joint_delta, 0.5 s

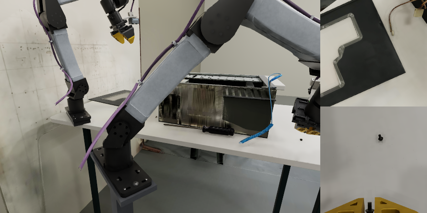R joints -34 133 106 -46 -35 -49, 474 -441 73, 53 33 -78, 38 -92 -12, 4. L joints 12 77 99 -84 6 12, 272 272 326, 47 0 -88, -2 -100 -1, 93. Camera -134 -599 289, 54 78 -30, 82 -57 0

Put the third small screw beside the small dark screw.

R545632648462469434496
